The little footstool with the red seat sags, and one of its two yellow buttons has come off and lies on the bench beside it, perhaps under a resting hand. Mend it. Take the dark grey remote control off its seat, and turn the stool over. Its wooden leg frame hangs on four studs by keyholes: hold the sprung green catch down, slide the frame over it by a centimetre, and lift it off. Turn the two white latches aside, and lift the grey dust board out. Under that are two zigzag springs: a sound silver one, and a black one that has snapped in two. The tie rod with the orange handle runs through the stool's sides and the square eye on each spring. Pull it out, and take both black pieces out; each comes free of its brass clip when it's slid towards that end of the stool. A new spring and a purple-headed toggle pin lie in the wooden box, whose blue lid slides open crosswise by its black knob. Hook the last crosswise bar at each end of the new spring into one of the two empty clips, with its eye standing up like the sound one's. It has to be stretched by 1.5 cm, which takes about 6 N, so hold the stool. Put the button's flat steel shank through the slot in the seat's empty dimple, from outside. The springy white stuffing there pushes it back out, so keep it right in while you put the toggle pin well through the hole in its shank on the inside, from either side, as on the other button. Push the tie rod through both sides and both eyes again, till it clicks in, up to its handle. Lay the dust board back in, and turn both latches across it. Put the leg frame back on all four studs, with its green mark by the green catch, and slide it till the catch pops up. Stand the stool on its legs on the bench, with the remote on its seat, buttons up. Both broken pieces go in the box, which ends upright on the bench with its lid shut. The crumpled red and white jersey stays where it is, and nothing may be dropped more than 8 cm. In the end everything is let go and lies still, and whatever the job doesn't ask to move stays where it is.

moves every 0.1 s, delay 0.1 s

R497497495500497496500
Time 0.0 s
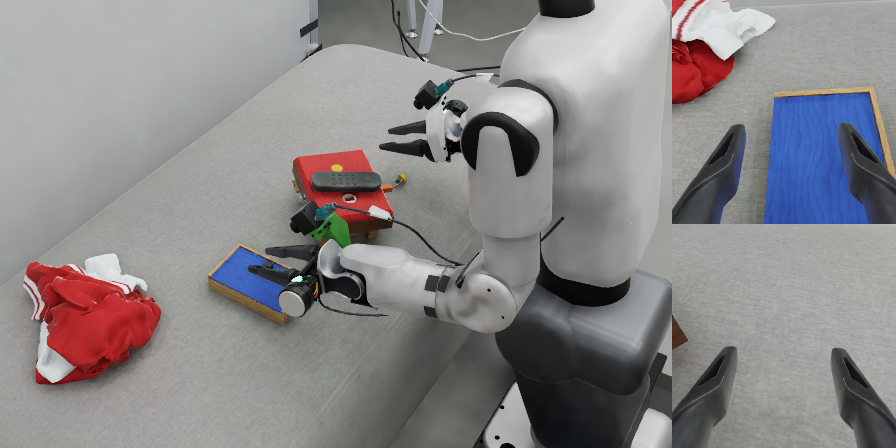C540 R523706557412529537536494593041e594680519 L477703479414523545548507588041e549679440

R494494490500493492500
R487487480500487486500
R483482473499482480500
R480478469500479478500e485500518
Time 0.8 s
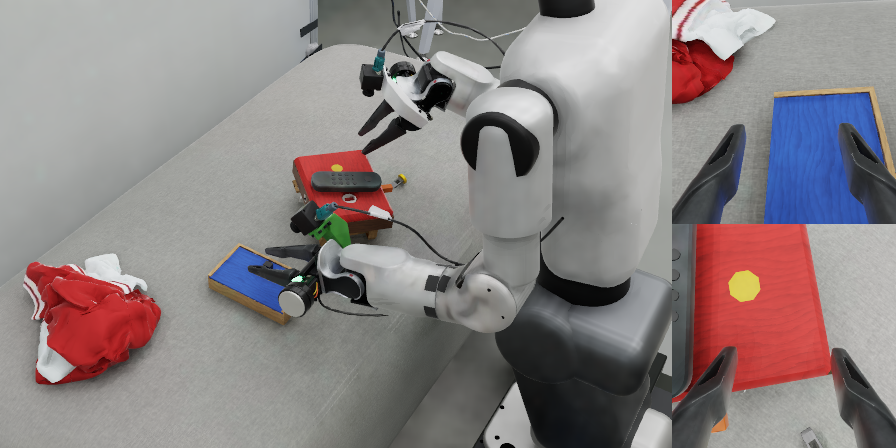C540 R511695536434575497484491598041e581678528 L477703479414523545548507588041e549679440

R479477471499480480500e454471538
R485483478500486485500e467468544
R492490494504491490500
R496495496501495495500
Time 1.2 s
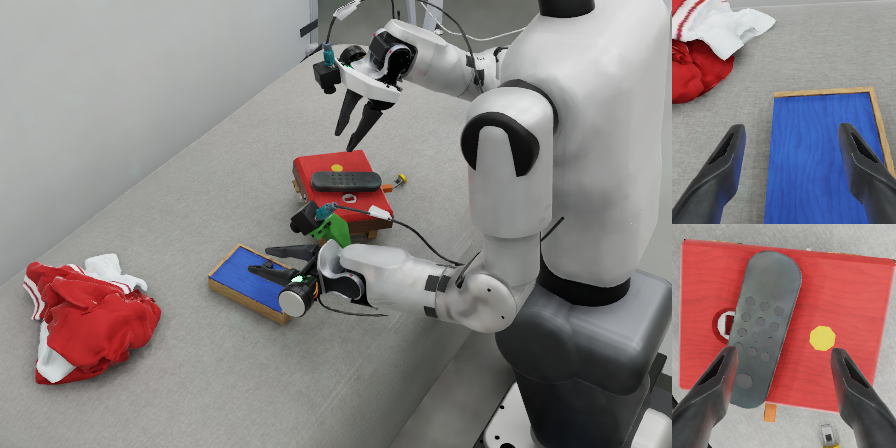C540 R504687525459590482459500591041e565669538 L477703479414523545548507588041e549679440

R499498500
hold
hold
hold
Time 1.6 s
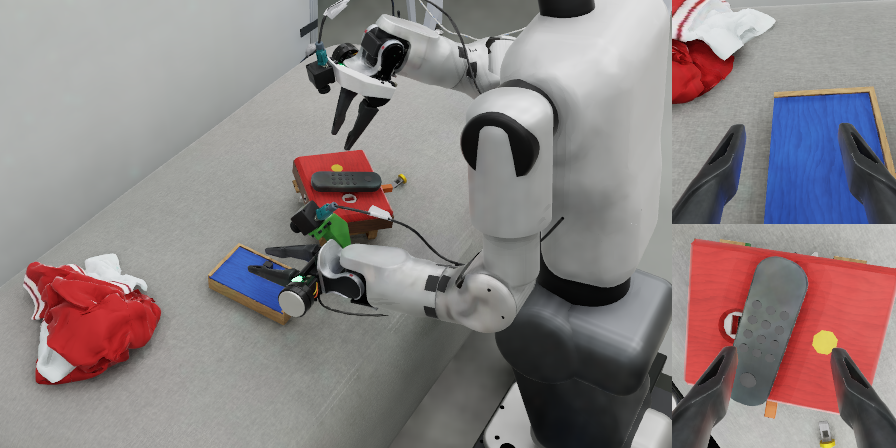C540 R503686524462591482457500590041e562666540 L477703479414523545548507588041e549679440

R502507499502505499500
R503513497504510498500
R507524492506517497500
R509533491509523495500e503506492
R507530492506515496500e501502497
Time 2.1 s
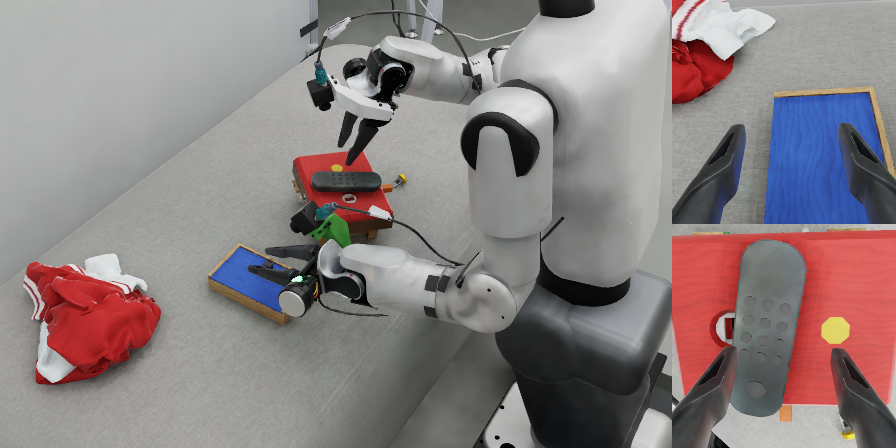C540 R505694523464593497477494597041e564669537 L477703479414523545548507588041e549679440

R502522499504507498500
R500518500501503499500
R499515500
R500508500
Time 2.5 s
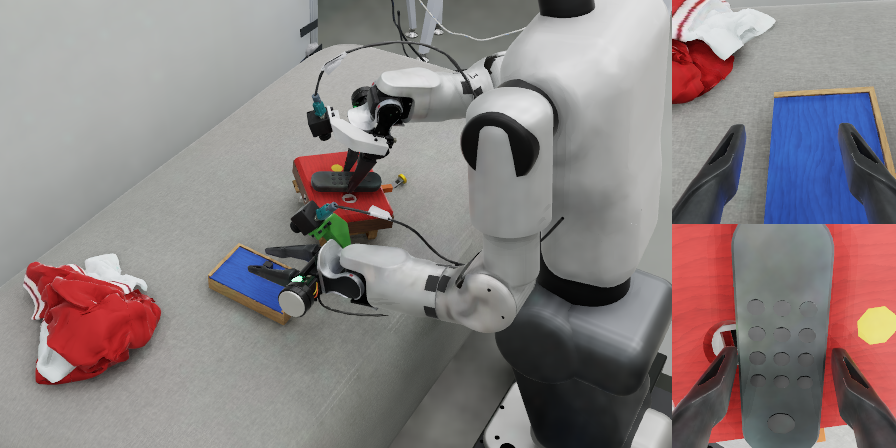C540 R506703522466594505487490599041e564670536 L477703479414523545548507588041e549679440

R501502499
Re499498504
hold
hold
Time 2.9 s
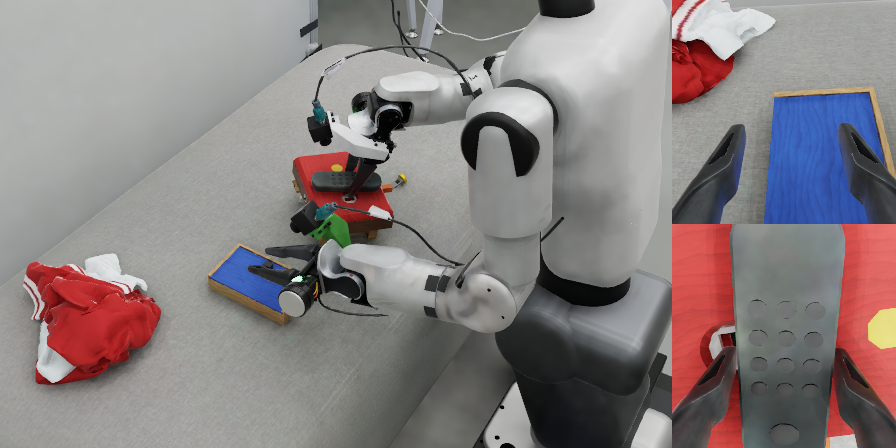C540 R506705522467594505487490599041e564670536 L477703479414523545548507588041e549679440

hold
R500500500500500500460
R500500500500500500460
R500500500500500500466
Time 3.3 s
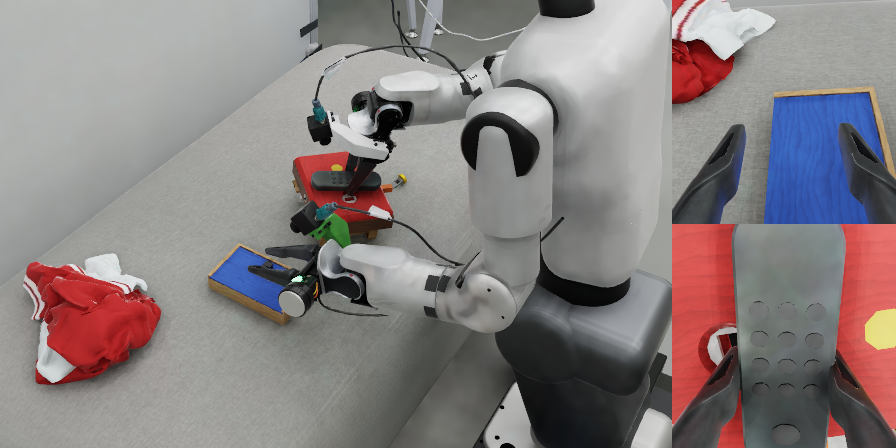C540 R506704522466594505487490599035e564670536 L477703479414523545548507588041e549679440

R500500500500500500466
R500500500500500500466
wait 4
R500493501
R501486502
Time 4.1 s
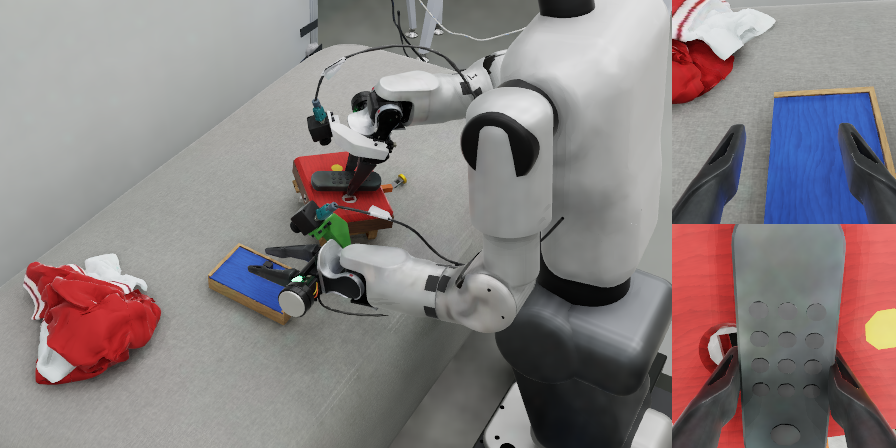C540 R506704522467594505487490599035e564669537 L477703479414523545548507588041e549679440

R511487517500505501490
R522491532499509501490
R530499543498512501490e533495532
R533503547498513501490e538491532
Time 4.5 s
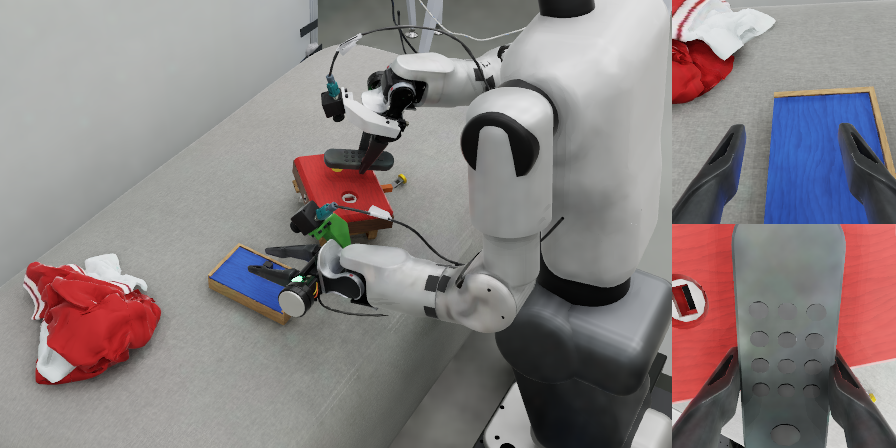C540 R512699531465594506496492600035e571669543 L477703479414523545548507588041e549679440

R535504549499512501490
R534503549498513501490
R535504549498513500490
R535504549499513501490
